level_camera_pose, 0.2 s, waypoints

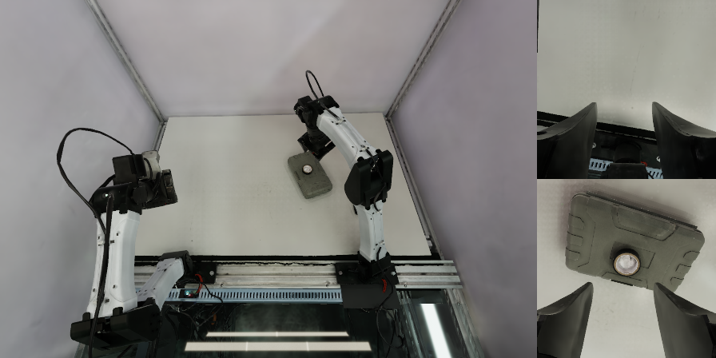R 151 710 523, 27 94 21, 60 0 -80, 62. L -342 647 315, -11 82 56, 98 0 21, 55. Camera 851, -2 86 51, 100 3 0
R538677381527594521560500420062 L415662329489582556598500521055

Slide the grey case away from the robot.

R544678372516598507595486473062 L415662329488582556598500520055
